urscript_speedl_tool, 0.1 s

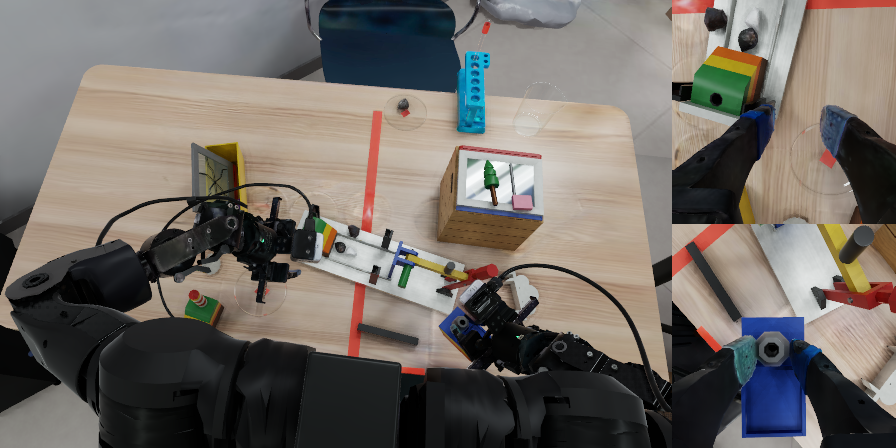R 193 748 143, -39 82 41, 73 1 69, 22. L -69 767 253, 45 89 6, -12 13 -98, 31. Camera 863, 0 92 39, 100 0 0

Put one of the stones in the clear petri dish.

speedl(in_tool([0.000, 0.000, 0.000, 0.00, 0.00, 0.00]), a=5) # right
rq_move(255) # right
speedl(in_tool([0.101, -0.021, 0.037, -0.04, 0.04, -0.03]), a=5) # left
rq_move(167) # left
